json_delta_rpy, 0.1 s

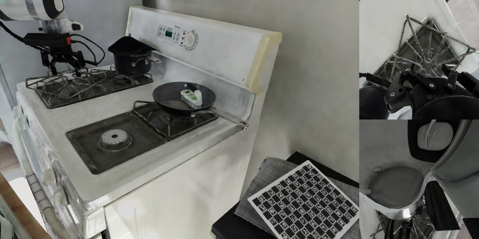R 434 404 58, 0 0 -100, -60 80 0, 88. Camera 62 -462 403, 66 53 -53, 64 -77 4

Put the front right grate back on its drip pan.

{"arm": {"grip": 0.96}}
